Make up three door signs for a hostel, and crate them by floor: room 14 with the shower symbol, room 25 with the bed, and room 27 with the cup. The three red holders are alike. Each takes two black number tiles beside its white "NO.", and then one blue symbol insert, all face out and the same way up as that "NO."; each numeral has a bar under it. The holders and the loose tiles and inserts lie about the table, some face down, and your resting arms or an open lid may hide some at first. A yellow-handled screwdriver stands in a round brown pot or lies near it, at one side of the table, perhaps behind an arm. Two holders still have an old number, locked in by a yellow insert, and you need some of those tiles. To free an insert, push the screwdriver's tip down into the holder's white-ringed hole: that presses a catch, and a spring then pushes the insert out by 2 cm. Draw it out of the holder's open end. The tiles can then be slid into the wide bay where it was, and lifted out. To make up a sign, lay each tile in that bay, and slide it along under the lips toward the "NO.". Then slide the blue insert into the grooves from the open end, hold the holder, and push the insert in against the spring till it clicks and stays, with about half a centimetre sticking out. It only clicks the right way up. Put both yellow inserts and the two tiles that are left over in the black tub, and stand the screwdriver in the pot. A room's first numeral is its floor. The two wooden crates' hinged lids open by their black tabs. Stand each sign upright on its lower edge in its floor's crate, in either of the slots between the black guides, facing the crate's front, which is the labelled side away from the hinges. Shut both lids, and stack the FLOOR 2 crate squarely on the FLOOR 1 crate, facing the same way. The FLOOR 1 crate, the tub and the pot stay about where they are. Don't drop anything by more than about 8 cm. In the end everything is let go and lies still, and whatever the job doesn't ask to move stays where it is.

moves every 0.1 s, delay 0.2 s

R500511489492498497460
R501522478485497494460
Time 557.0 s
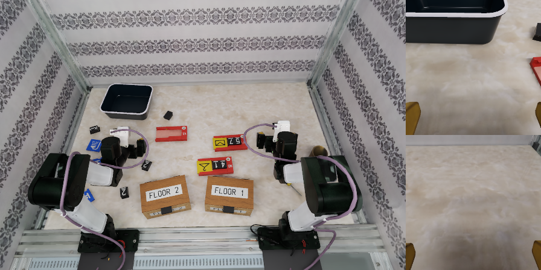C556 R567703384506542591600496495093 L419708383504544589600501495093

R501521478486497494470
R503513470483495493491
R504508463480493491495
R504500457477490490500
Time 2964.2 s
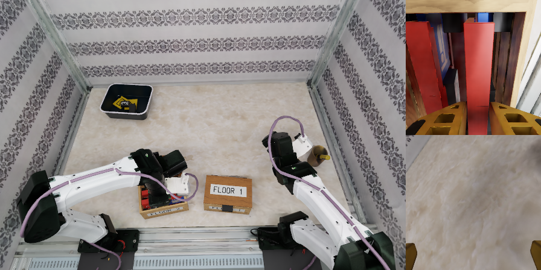C556 R567690359525562574563547439091 L461701316501600499519499402016

L502506502499497501490
L501505502499497501490
L501505501499497501490
L501505501499497501490
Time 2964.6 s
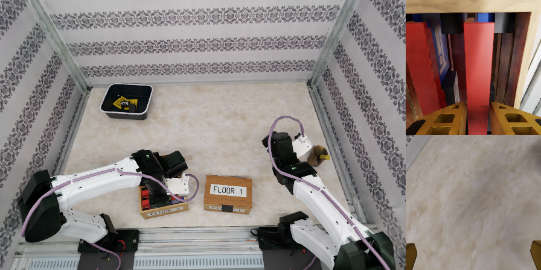C556 R567690359525562574563547439091 L461702316500600499519499402016

L500503501
L501501502
L500500501
hold
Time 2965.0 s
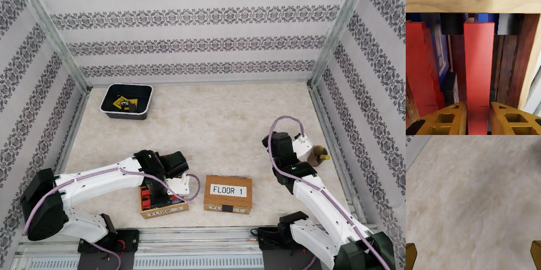C556 R567690359525562574563547439091 L461703316499600499521499402016

L501500500500500500514
L501500501500500500509
L500500501500500500507
L498500499
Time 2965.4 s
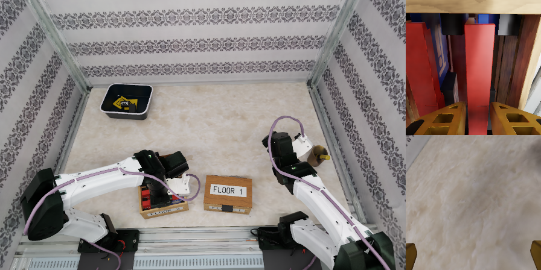C556 R567690359525562574563547439091 L462703316500600499521499402022

L498500498
L498500498
L497500499
L494490496498500503500
L490480492497499504500
L494464487499499496500
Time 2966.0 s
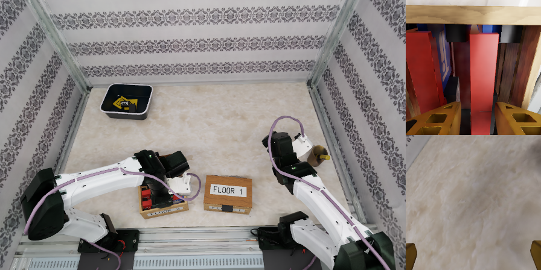C556 R567690359525562574563547439091 L462703317500600499521499402025

L500451483502498487500
L502458478504499481500
L504471474504501481500
L504487475501501484500
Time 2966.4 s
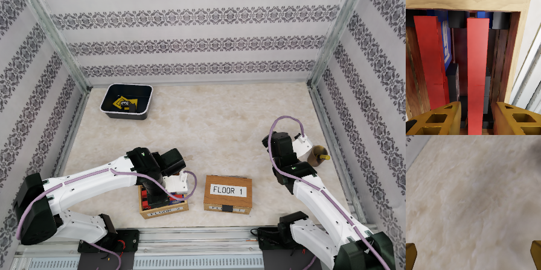C556 R567690359525562574563547439091 L461693314508600503523501403025

L501499481499501491500
L502504489498500495500
L506505494498500495500
L506507495499501496500
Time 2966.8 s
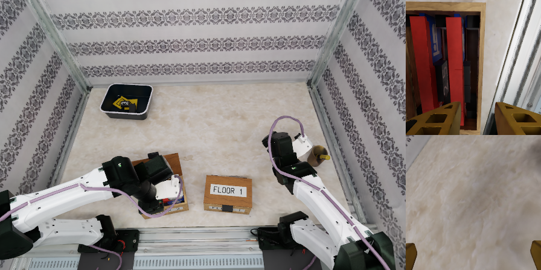C556 R567690359525562574563547439091 L460690309516599505522502402025

L506508495499502496500
L506507495499502496500
L506506496499502496500
L507504497499502496500
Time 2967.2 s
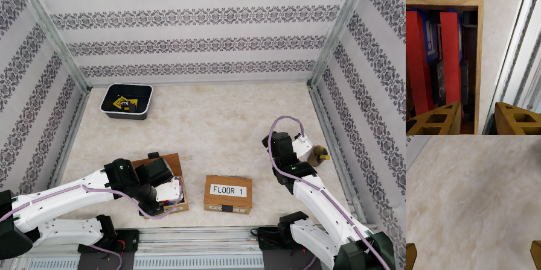C556 R567690359525562574563547439091 L460693308516599505522501403025

L507501497499502496500
L507500497499502496500
L506500496499502496500
L506500496499502496500
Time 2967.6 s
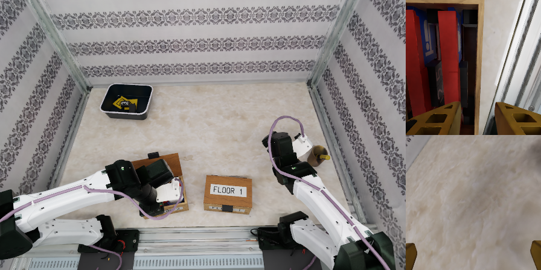C556 R567690359525562574563547439091 L460694308516599505522501403025

L506500496499502496500
L505500496499501497500
L504499497
L502499499
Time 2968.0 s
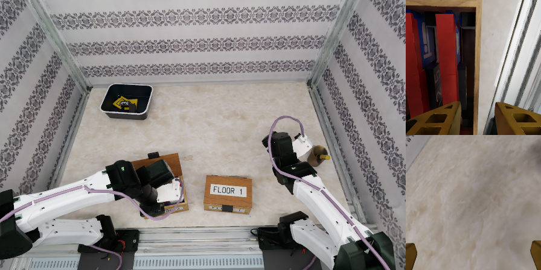C556 R567690359525562574563547439091 L460695308517598504522500402025

L501499500
hold
hold
hold
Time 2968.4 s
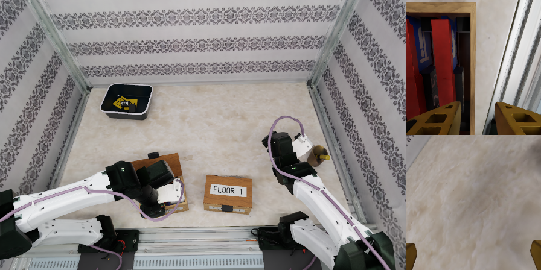C556 R567690359525562574563547439091 L461694307519598503521499402025

hold
L503507501501500499500
L506512502501501498500
L508516503502502497500
L509510503502501497500
L508509503501501498500
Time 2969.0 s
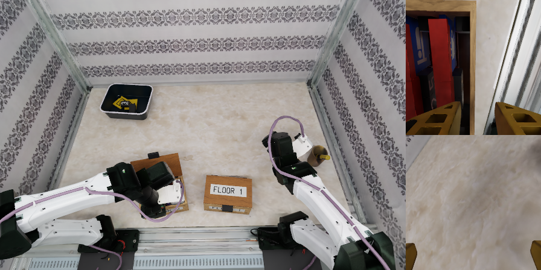C556 R567690359525562574563547439091 L462697307519598504521499402025

L506508502
L502510501
L501512500499501502500
L501511500
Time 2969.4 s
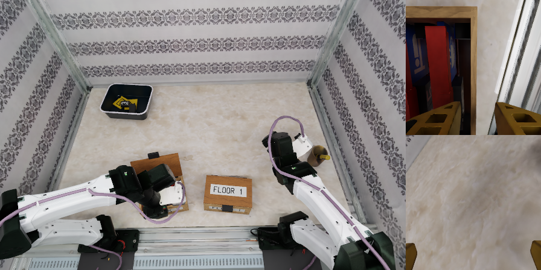C556 R567690359525562574563547439091 L463700308522598505521500402025

L501511500
L501510499
L501507499
L502504500
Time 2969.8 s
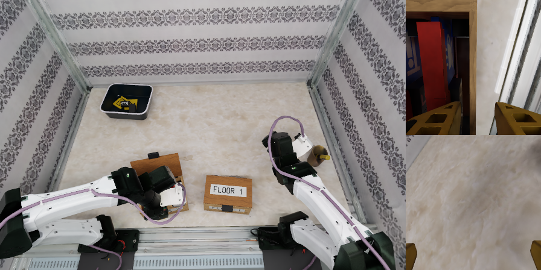C556 R567690359525562574563547439091 L462703307521598504520500402025

L501503500
L501503500
L500503500
L500503500
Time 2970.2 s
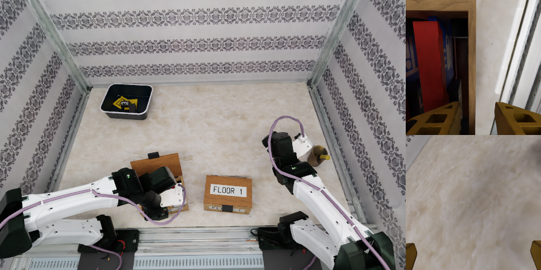C556 R567690359525562574563547439091 L463703307521598504520500402025

hold
hold
hold
hold
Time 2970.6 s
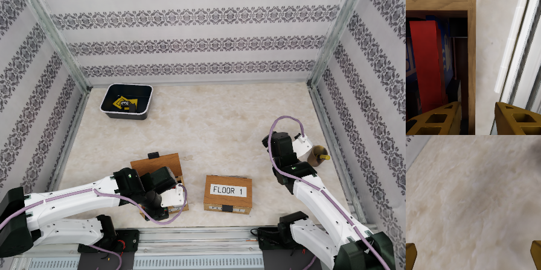C556 R567690359525562574563547439091 L463704307520598504520499402025

R496505497494497505500 L500501500500500501475
R492510493489494509500 L500500500500500501475
R488511492484492515500 L493491496498501504492
R486511491480490520500 L485482491496501507500
R488508493482492520500 L489467492496503507500
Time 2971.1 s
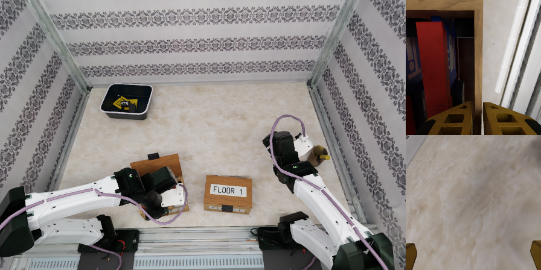C556 R566690359521567571562548437091 L463704308520598504520500402005

R490506494484493518500 L492454493497504506500
R490505494487494516500 L499445498500505503496
R492504495489495513500 L513442504503506498496
R494503496492496510500 L521443508505507496496
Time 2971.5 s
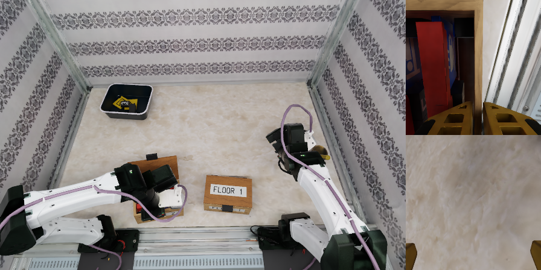C556 R567690359509576564555550432091 L460698304512599496519494402005

R495502497493496507500 L525447508505507496496
R495502497495496506500 L519457507505506497496
R494503496495496504500 L522458506505506496496
R494503495496496503500 L525459506505506496496
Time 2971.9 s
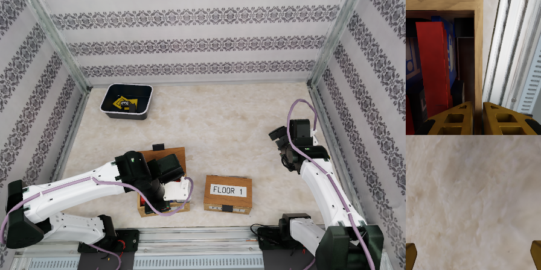C556 R567689360503580560550551430091 L468684306514599496513494401005

R494503496496496503500 L531455507505506495496
R494502496497496502500 L528459508506505494496
R494502496497496502500 L531464509506506493496
R495502497497497502500 L534469508506506493496
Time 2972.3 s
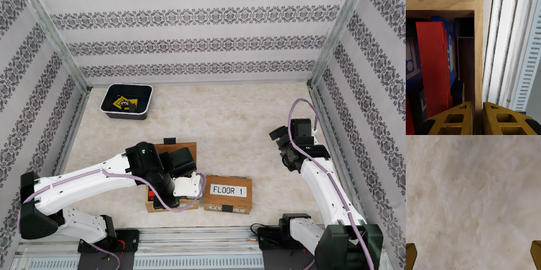C556 R567690359502581559550551429091 L477677306514599495508494401005

R497502498498498501500 L540471508506507494496
R498501499 L536473508506506493496
L538476508506506491496
L539480509506506491496
